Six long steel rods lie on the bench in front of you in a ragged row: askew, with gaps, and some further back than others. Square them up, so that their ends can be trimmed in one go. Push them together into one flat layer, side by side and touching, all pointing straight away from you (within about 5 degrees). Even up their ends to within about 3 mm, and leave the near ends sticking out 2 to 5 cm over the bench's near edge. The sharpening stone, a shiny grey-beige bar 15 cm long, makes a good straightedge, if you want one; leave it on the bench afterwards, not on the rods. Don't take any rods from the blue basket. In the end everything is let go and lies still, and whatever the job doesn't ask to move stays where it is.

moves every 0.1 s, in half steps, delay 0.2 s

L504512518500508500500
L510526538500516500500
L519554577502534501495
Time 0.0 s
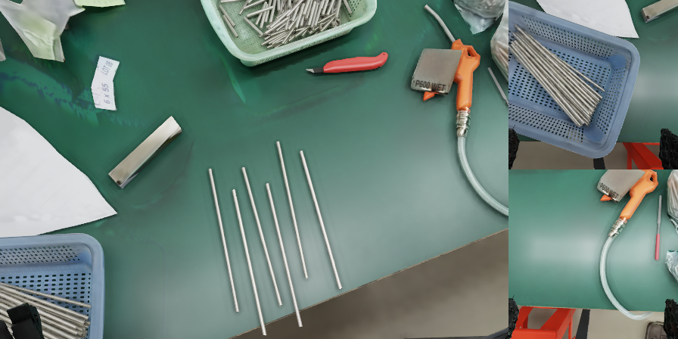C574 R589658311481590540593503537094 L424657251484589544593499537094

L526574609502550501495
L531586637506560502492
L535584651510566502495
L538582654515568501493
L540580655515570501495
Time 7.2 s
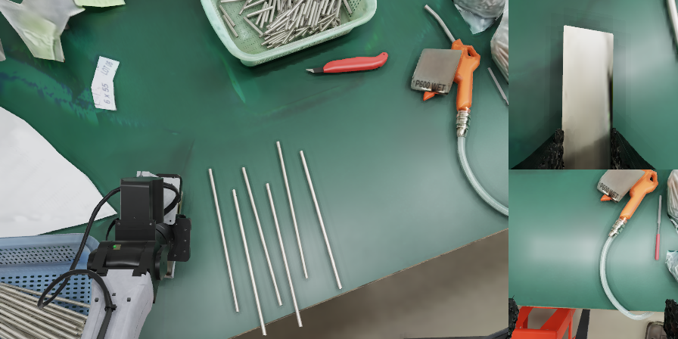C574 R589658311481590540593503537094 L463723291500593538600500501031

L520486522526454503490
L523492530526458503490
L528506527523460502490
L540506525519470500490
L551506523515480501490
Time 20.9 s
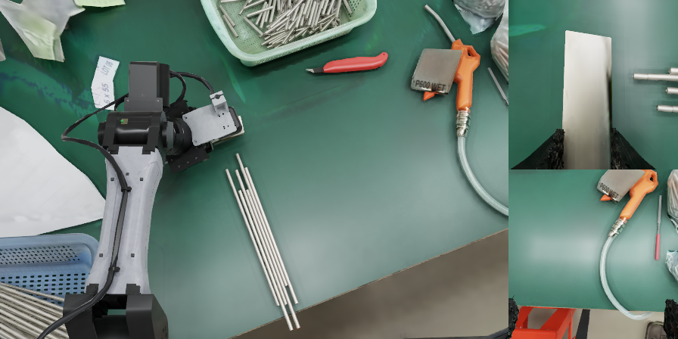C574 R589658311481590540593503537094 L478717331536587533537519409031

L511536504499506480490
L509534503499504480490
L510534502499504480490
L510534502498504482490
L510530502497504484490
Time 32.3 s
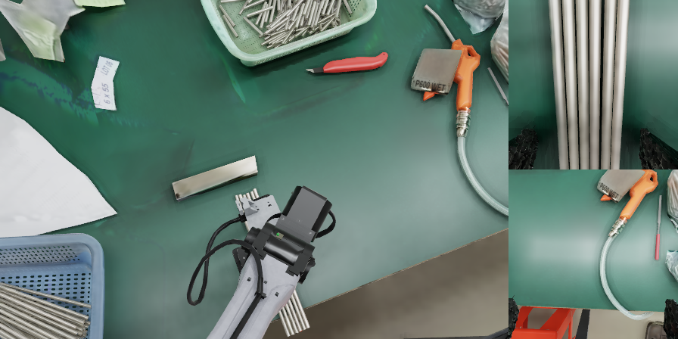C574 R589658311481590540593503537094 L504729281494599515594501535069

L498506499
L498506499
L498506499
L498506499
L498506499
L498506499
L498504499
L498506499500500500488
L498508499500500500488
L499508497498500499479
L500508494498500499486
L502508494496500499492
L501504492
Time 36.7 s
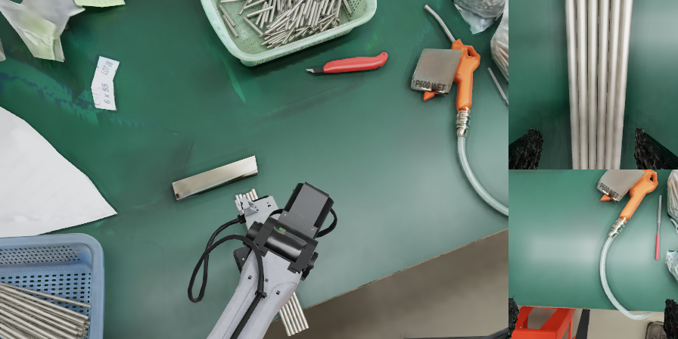C574 R589658311481590540593503537094 L504723279492599509593505536067

L513356471514500497505
L505372474512498496505
L504378476512498496505
L503396486514500497500
L501410492515500495500
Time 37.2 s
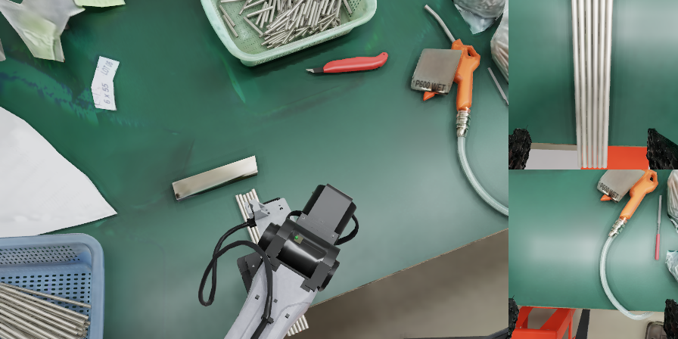C574 R589658311481590540593503537094 L507709273491599508594505535080

L499424497515500495500
L499426502517500495500
L501426504517500493500
L502426507517500493500
L502432507517500493500
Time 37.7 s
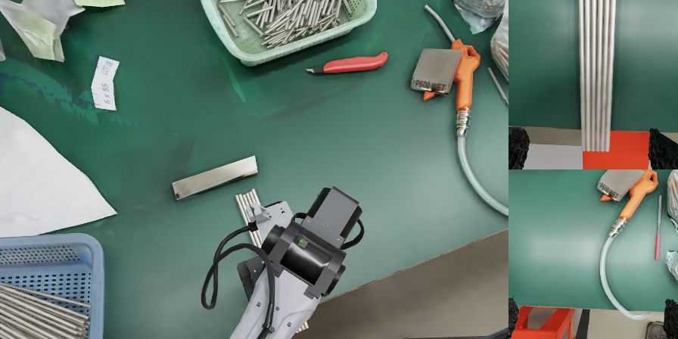C574 R589658311481590540593503537094 L507707272491599507593506535080

L498450506514500497500
L495476502508500501500
L495498502
L496508505
L499508504
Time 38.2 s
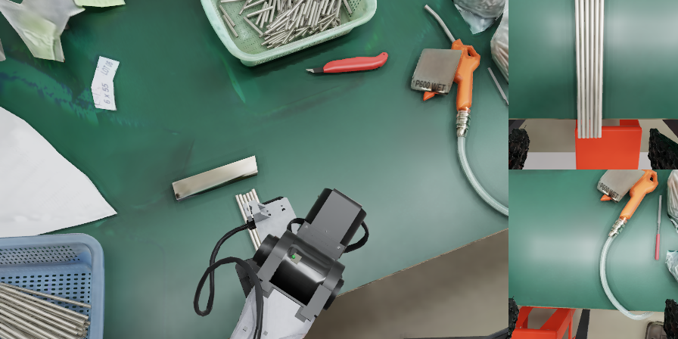C574 R589658311481590540593503537094 L507697272494599515593500535080

L501508504
L501508503
L501508503
L502508501
L504508501
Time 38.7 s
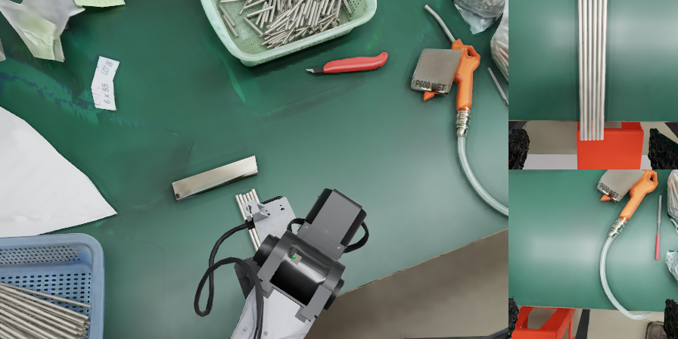C574 R589658311481590540593503537094 L507697272493599515593501535080

L502508501
L501506503
L501506503
L501506503
L501506503
L501506503
L501506503
L501506503
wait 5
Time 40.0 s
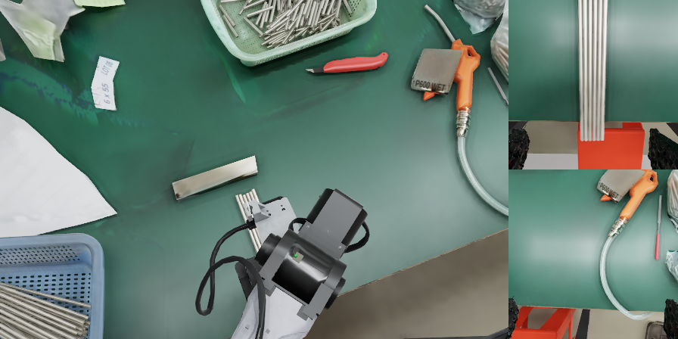C574 R589658311481590540593503537094 L507698272493599515593502535080

hold
hold
hold
hold
hold
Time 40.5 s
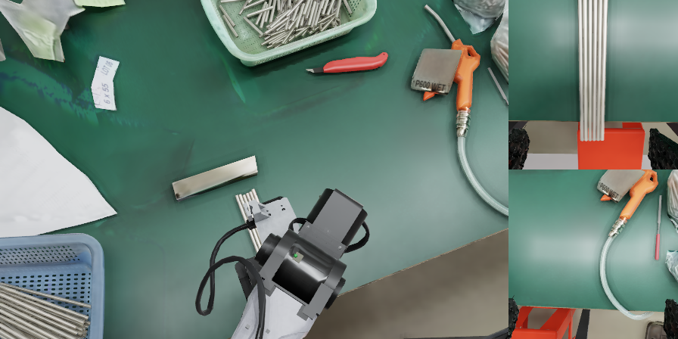C574 R589658311481590540593503537094 L507698272493599515593502535080

done
